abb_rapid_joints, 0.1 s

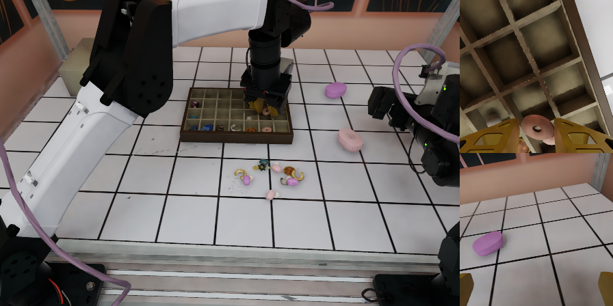R joints -5 90 12 65 2 7, 362 -337 101, 97 -11 -22, -13 -98 -11, 93. L joints -44 146 137 -72 0 -20, 385 -59 52, 13 -11 -99, -40 -91 5, 20. Camera -151 4 468, 69 3 -72, 3 -100 -1
T_ROB_R: MoveAbsJ [-4.7,89.5,11.9,65.0,2.1,7.3], vmax, fine, tool0;
T_ROB_R: g_MoveTo 93.0;
T_ROB_L: MoveAbsJ [-44.2,145.7,137.1,-71.6,-0.5,-20.1], vmax, fine, tool0;
T_ROB_L: g_MoveTo 20.5;

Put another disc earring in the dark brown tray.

T_ROB_L: MoveAbsJ [-43.4,145.2,136.4,-70.0,-0.4,-19.9], vmax, fine, tool0;
T_ROB_L: g_MoveTo 19.1;
